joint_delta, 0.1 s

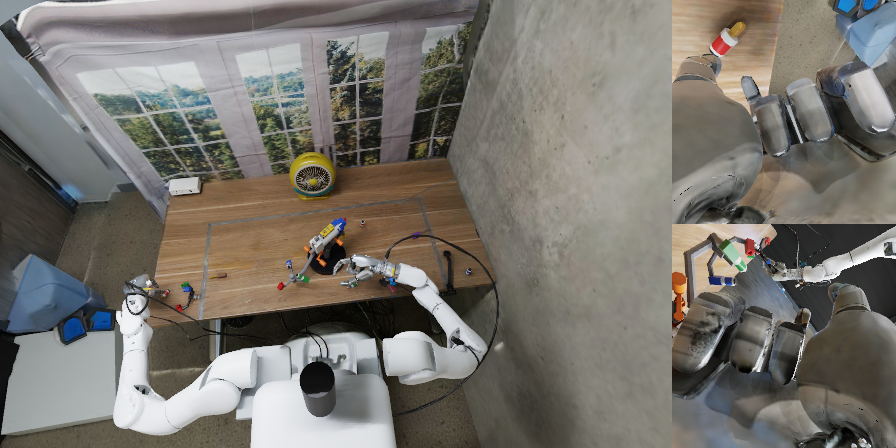R joints -56 -54 -27 -93 33 50 42, 345 -70 231, -48 85 -24, -85 -52 -12, 30, tips -37 -146 238, -36 -184 238, -11 -149 138, 8 -150 135, 27 -154 126. L joints 92 58 -29 -89 21 12 -20, 432 666 59, 9 -9 -99, 63 77 -1, 25, tips -53 150 232, -51 182 232, -27 152 133, -6 155 129, 17 164 122. Camera -182 -35 1406, 55 -3 -84, -7 -100 -1

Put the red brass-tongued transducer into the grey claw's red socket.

R500500500500500500500502t500500500i500501500r500500500 L492498513509501495509503t500500500i500500500
